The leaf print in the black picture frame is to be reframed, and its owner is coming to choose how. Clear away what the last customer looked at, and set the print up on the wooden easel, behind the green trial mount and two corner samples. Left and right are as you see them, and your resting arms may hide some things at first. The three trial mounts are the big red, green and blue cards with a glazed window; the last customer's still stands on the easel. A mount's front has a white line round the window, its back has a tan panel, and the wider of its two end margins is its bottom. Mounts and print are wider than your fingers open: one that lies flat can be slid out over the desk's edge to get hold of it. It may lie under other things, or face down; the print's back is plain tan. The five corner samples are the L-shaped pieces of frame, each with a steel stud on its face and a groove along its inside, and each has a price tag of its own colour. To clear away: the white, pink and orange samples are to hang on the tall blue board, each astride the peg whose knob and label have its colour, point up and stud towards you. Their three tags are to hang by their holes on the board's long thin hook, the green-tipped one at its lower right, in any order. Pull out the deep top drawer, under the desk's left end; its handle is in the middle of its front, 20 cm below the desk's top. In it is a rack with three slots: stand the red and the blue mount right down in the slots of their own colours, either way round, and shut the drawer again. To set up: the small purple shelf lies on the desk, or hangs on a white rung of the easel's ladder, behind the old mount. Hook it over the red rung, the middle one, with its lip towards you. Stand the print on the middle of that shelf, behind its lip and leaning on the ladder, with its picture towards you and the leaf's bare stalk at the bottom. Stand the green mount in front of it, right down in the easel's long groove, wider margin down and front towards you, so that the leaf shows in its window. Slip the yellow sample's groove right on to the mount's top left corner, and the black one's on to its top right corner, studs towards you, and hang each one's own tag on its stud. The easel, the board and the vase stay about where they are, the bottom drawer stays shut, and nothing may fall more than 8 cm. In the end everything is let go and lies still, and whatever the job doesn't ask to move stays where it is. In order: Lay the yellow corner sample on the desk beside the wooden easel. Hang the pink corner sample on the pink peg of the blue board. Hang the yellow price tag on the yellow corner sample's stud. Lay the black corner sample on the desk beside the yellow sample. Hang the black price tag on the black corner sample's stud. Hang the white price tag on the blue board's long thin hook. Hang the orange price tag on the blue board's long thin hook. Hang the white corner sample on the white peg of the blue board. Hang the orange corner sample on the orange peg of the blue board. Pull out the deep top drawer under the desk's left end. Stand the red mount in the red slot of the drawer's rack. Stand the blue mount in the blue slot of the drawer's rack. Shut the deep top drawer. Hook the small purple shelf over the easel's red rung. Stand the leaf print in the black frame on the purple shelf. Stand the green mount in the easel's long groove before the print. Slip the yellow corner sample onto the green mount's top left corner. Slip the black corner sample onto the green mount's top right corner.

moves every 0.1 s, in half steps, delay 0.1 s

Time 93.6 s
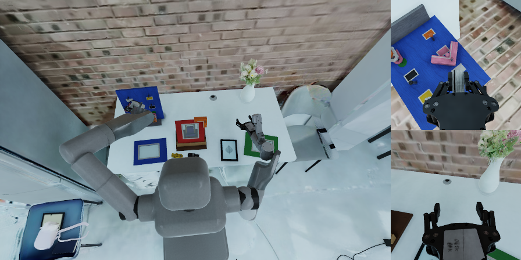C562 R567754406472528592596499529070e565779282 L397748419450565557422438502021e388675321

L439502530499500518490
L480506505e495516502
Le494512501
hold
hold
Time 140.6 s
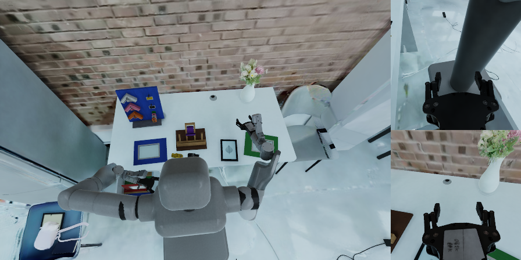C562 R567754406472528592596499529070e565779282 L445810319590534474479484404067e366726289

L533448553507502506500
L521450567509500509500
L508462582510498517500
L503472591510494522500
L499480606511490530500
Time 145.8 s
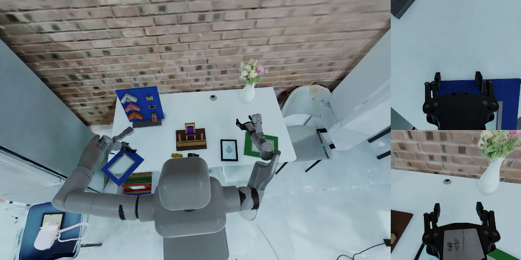C562 R567754406472528592596499529070e565779282 L389808382525591532580500439068e364720287

L478500486500490500500
L474502485501490502500
L482502488501494502500
L485500491500496500500
L485500491500494500500
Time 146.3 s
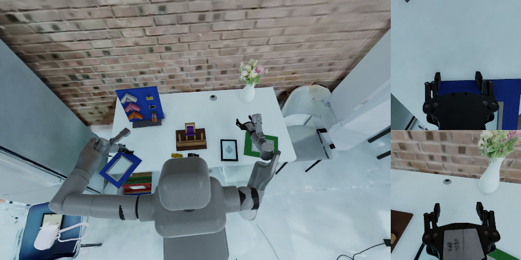C562 R567754406472528592596499529070e565779282 L385808380523591534583500444068e363718284

L485500491500494500500
L485502491500494500500
L485500491
L488500492501496502500
L493500494
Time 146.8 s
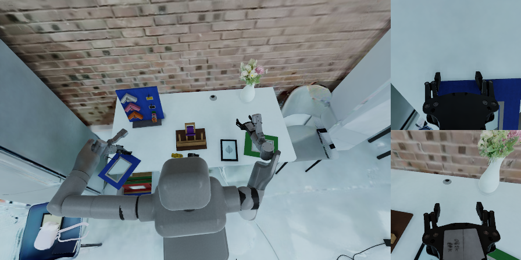C562 R567754406472528592596499529070e565779282 L382808378521591535585500448068e363717282

L498502496
hold
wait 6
L502486504
L503474507
L505466511
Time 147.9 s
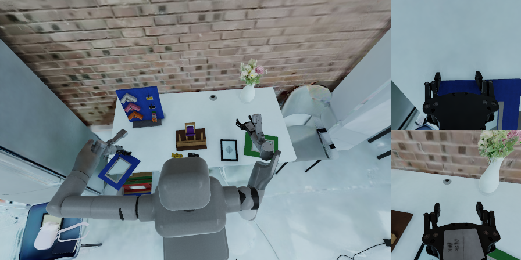C562 R567754406472528592596499529070e565779282 L382806378521591535586500449068e363717282

L506464513
L530470533494494487500
L555476554490488474500
L560478511499484463460
L543476450505478458460
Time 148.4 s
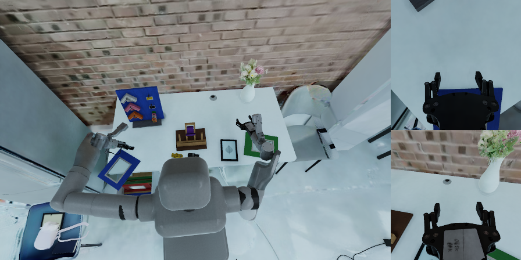C562 R567754406472528592596499529070e565779282 L393799384534587535588483455057e364715282

L513484391505476463463
L507486370509478465481
L505494353507480471492
L505500349506480473500
L507502350505478476500e534396448
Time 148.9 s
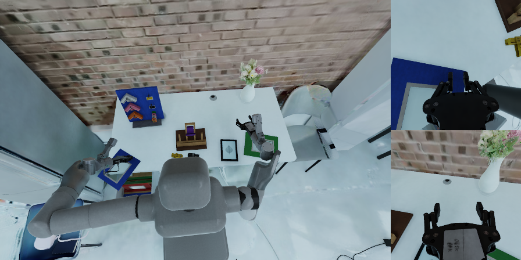C562 R567754406472528592596499529070e565779282 L396794354551569551586459470020e365697262

L510502351501478478500e535408467
L514510351499478478500
L517514357499476478500
L517524366497476479500
L516532374496476482500
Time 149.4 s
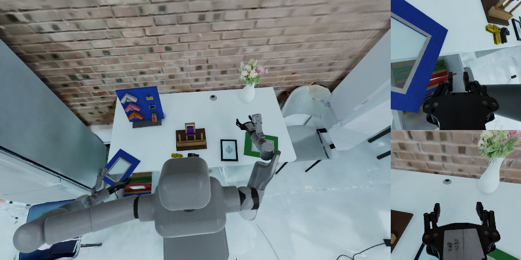C562 R567754406472528592596499529070e565779282 L399795320552557564581443485020e371683255

L516534388495478485500
L517534396494480483500e477534532
L517534416496482486500e472546536
L519540426495486489500
L520540441495488489500
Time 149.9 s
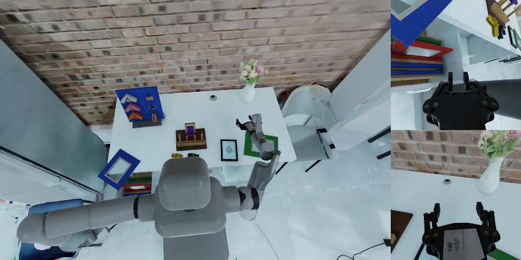C562 R567754406472528592596499529070e565779282 L402803297545552573575434501020e367691260

L517542449496490491500
L517544464500490489500
L521546473500492489500
L525550487501492488500
L523554498505490487500
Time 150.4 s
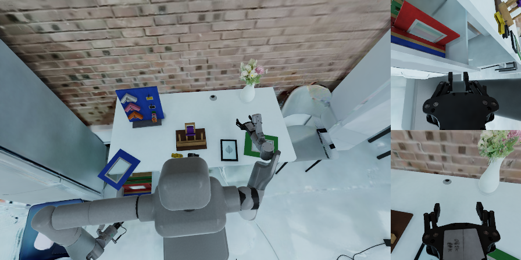C562 R567754406472528592596499529070e565779282 L404813289540549577569428510020e364709267

L528560505506492484500
L531562506506492484500e517586484
L518536501502494490500
L506514495
L501504497
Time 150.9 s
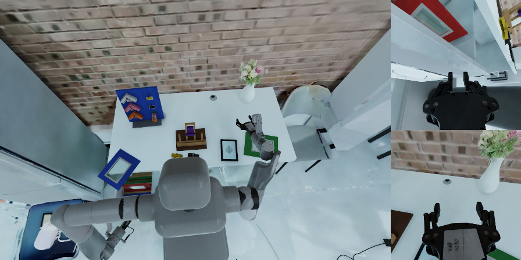C562 R567754406472528592596499529070e565779282 L408824291539543581561422511020e365726270

hold
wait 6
L500500515
L499500531
L495498544
L494496544
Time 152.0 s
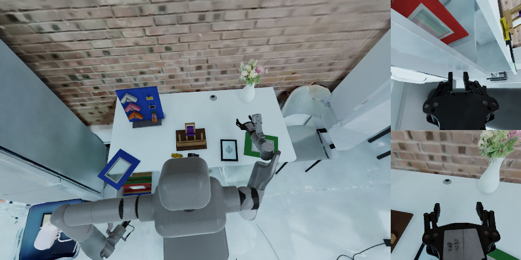C562 R567754406472528592596499529070e565779282 L409824295540543581561422511020e365725270

L495496528e497484488
L496496530e498488486
L494498525
L494498525
L495498518
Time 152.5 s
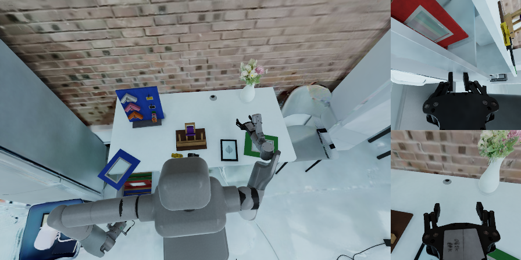C562 R567754406472528592596499529070e565779282 L409824301540543581561421512020e364722269

L496496520
L496498520
L495496522
L495496522
L496496521
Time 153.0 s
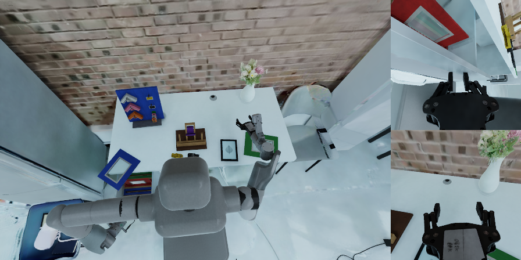C562 R567754406472528592596499529070e565779282 L408824304540543581561421512020e364721269

L496498520
L496496515
L497496508
L498498505
L498498505
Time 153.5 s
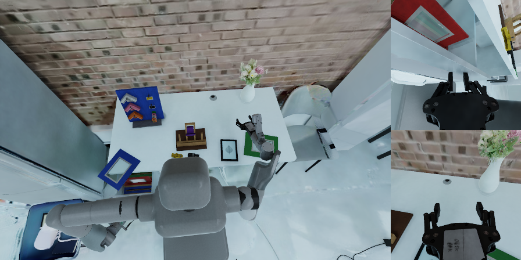C562 R567754406472528592596499529070e565779282 L408824306540543581561421511020e364721270

L498498505
L498498505
L498498505
L498498505
L497498503
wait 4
L504514479
L506530456502498499500
L495566450498492495500
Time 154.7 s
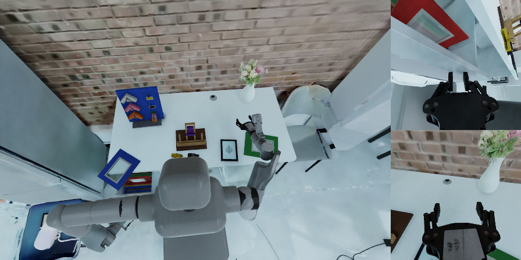C562 R567754406472528592596499529070e565779282 L407826304538541583561422510020e365724268

L478592460492486493500
L429572473491474489500e525546447
L386544476489464485500e520508421
L354516471489458485500
L348498469493456484500
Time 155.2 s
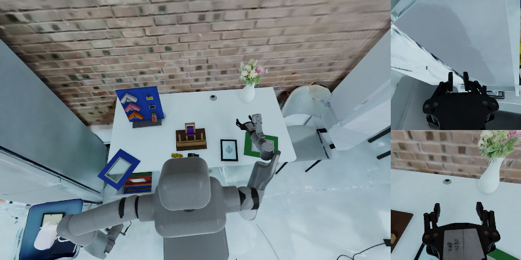C562 R567754406472528592596499529070e565779282 L387839300522542588546416529020e369734259

L372482474497466488500
L394474479500472489500
L414470490503480488500
L425468499506482489500
L438464519510486489500
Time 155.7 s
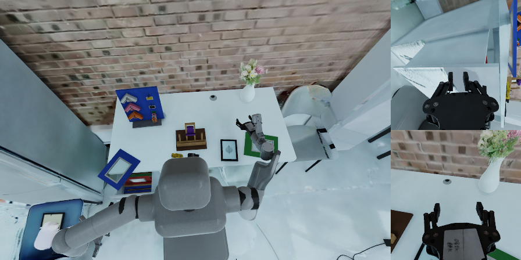C562 R567754406472528592596499529070e565779282 L360832299506538592528411535020e371730249

L449462534512488488500
L469458549518492486500
L486454557521492484500
L495446563527492481500e513510481
L500440568530494478500e516514477
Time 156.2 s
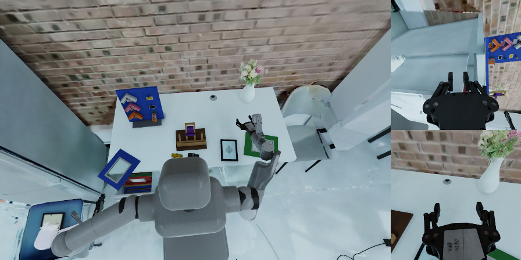C562 R567754406472528592596499529070e565779282 L353819314503520598513403520020e373730247

L498438560532494479500
L498434560535496480500
L502464534518498487500
L497490508505496496500
L504506494
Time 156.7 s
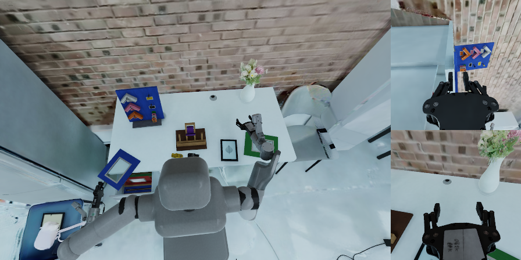C562 R567754406472528592596499529070e565779282 L352807325501499600500400499020e375734244

L504506494
L504506494
L503506492
L503506492
L502506495
L502506495
L502506495
L502506495
L502506495
L502506495
L503504497
hold
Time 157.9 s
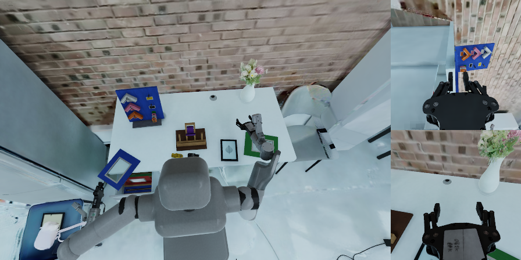C562 R567754406472528592596499529070e565779282 L352808325501500600500400500020e376734244

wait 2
L502502514
L501502528503502501500
L501498532e517524490
L499498522e522522481
L492494517
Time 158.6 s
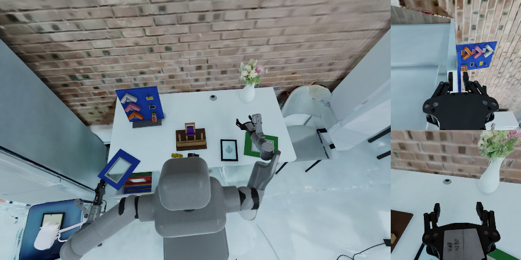C562 R567754406472528592596499529070e565779282 L353809329503500600501400500020e377736243

L496496515
L500498515
L500498515e522520481
L501498517e529524476
L493492514504496498500
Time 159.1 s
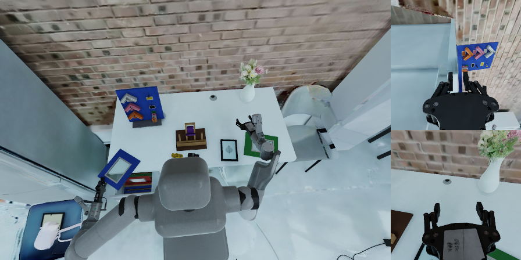C562 R567754406472528592596499529070e565779282 L353809333502500600501400500020e380739241

L497492512
L499496507502498499480
L499498503500500500480e513510490
L501498502501500502489e513510490
L497498499501498502495
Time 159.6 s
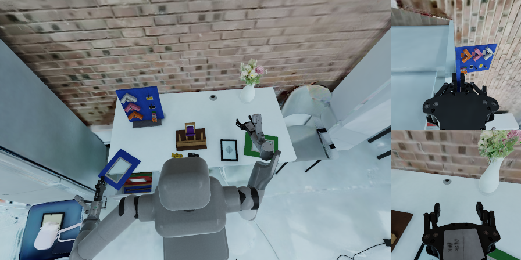C562 R567754406472528592596499529070e565779282 L353808334502499600500400499006e383742239

L498500501500498500494
L498500501500500500494
hold
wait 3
L500488500
L500478500
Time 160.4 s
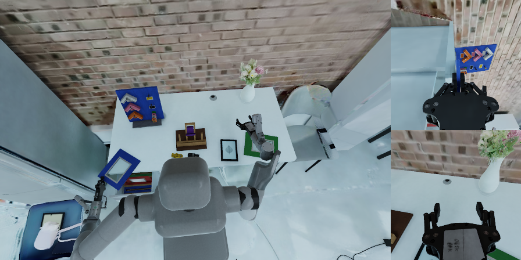C562 R567754406472528592596499529070e565779282 L353808334501499600500400499006e383742238

L498468501e513490475
L499466503e518494472
L496462500
L500466500
L531458526507514506494
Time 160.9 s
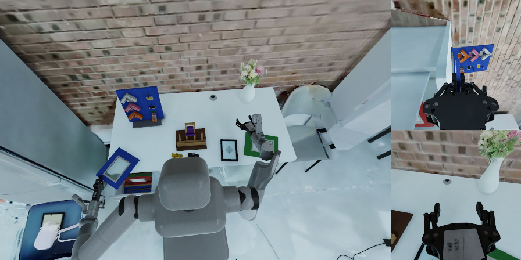C562 R567754406472528592596499529070e565779282 L353801334501500600500400500006e384739235

L559448553512530512495e492504512
L575442574515538515494e489514525
L573442579517536514494
L587454591516540517494
L599464598515546519494
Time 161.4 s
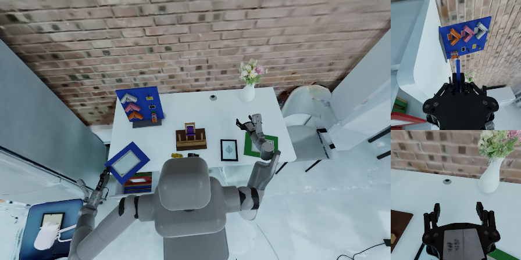C562 R567754406472528592596499529070e565779282 L372791350533493594512401489006e381740241

L609462592516550521494e477530572
L611458582514552522494e482526572
L609448563513550525494
L610438549514552527494
L609436528513554529494
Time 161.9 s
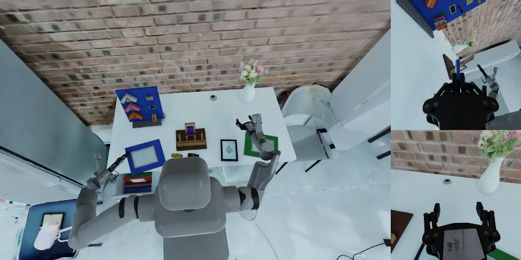C562 R567754406472528592596499529070e565779282 L400783367573498569524407471006e374742257

L604434513511554530494
L596438499513552534495
L590442490516550537494e479470542
L582444477516548537494
L576444470518546536494
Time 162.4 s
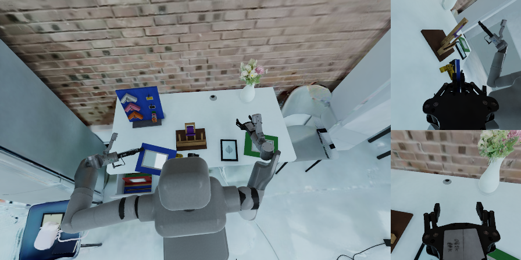C562 R567754406472528592596499529070e565779282 L424772365593521531534421449006e368734269

L568454461521544537495
L564458456522544539494
L555466451523542542494
L549470452525540541494
L529486448525536541495
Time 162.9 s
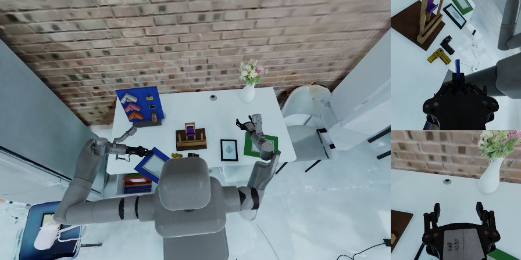C562 R567754406472528592596499529070e565779282 L438765354585552503536446424006e364723274

L518496446528536542494e490440498
L484510446529536544494
L459516444530536543495
L428514438526532539494
L410514426523532536494
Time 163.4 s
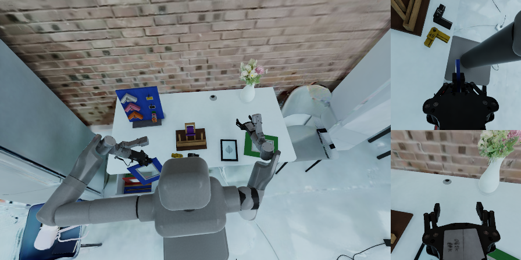C562 R567754406472528592596499529070e565779282 L432766341561579498522481404006e365701269

L407522425519524533494
L423526425519520527494
L447542440513514520494
L466556458509508516494e510504463
L491576475503504507495e480544494
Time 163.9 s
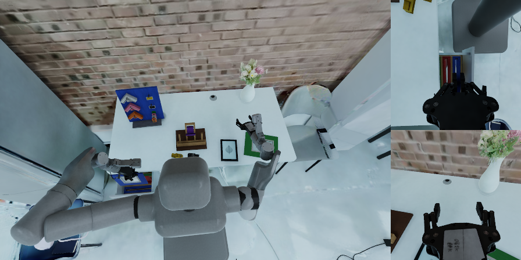C562 R567754406472528592596499529070e565779282 L413776325540592502507499400006e373677259

L508588494501500502494
L512594497499500503494
L509596496
L508558494
L506520495
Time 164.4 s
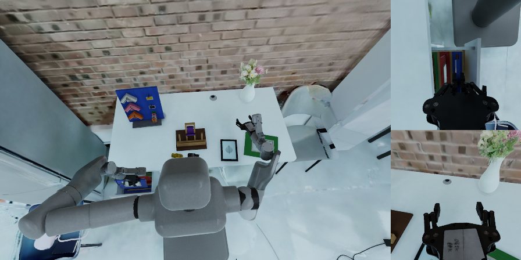C562 R567754406472528592596499529070e565779282 L414796325538593503507501400006e367687263

hold
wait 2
L504504500501500502494
L504508500
L506510499
L504512500
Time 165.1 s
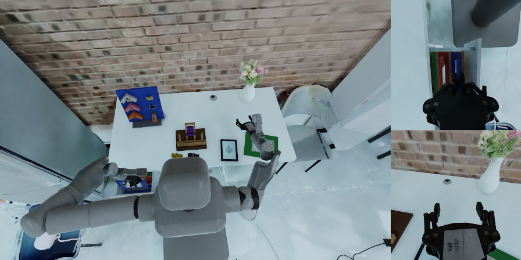C562 R567754406472528592596499529070e565779282 L415799325537593503507501400006e366689264

L502512499
L502512499
L502514499
L502514499
L506508499
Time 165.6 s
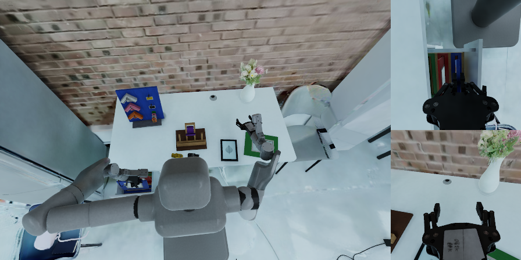C562 R567754406472528592596499529070e565779282 L415802325537593503507501400006e366691265

L511504500
L512502501
L515500500
L516500502
L515500500
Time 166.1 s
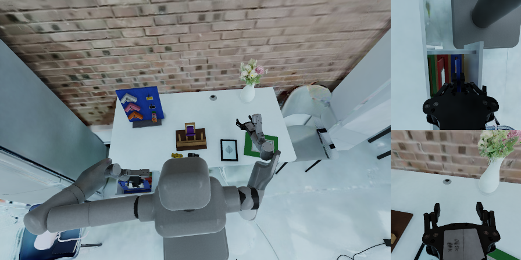C562 R567754406472528592596499529070e565779282 L417803325537593503508500400006e365693266

L515500500
L515500500
L513500501
L504502500499502498494
L496504500499502494494
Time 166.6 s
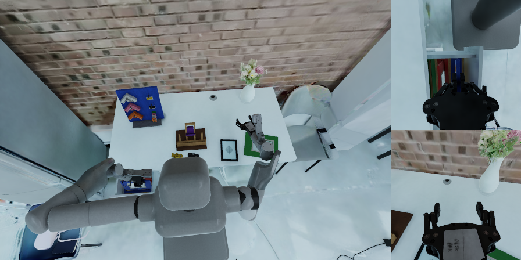C562 R567754406472528592596499529070e565779282 L419803325537593503507500400006e365694266

L496504500
L493504499500500496494
L492504497499500494494
L493504499
L493504499500500496494
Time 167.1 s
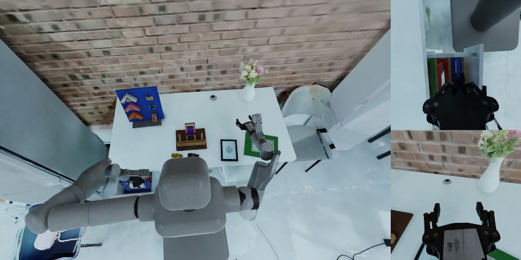C562 R567754406472528592596499529070e565779282 L417804325541591503507500400006e365694266

L490506498501500493494
L492504497
L493504499500498496494
L490504498499500494494
L490504498
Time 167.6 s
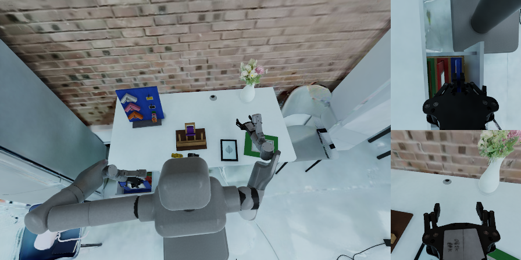C562 R567754406472528592596499529070e565779282 L415805325546589503507500400006e365694266

L496502500
L502500499
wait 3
L499526498
L495554498501500497494
L490566498500498496494
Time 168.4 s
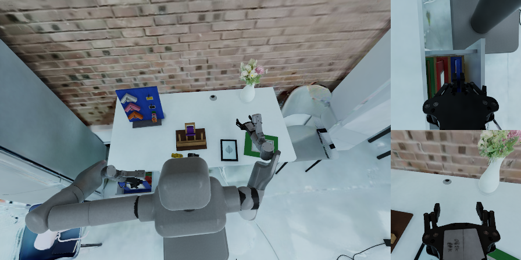C562 R567754406472528592596499529070e565779282 L414810325547588503506500400006e364697268

L490562498
L493540499499500498494
L496534500
L494534501501500497495
L495534498
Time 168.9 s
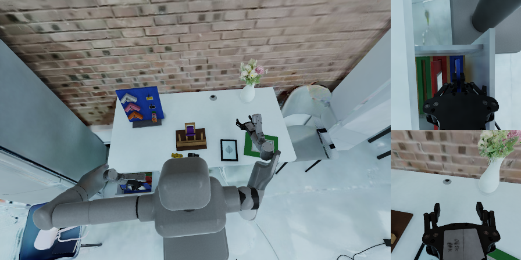C562 R567754406472528592596499529070e565779282 L412821325549587503506500400006e363705270

L496522500
L497518499
L497518499
L497518499
L498514501
